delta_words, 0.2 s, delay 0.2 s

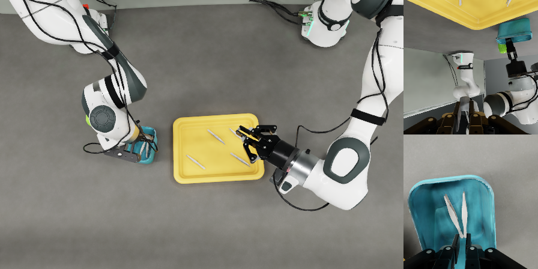R -267 1004 354, 5 98 19, -97 0 26, 13. L 86 797 299, -78 19 60, -61 0 -79, 16. Camera 1053, -4 94 34, 100 4 0

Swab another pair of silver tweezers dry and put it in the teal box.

R right 11 up 64 near 4 tipaway 1 cw 5 close 1 L right 0 close 16
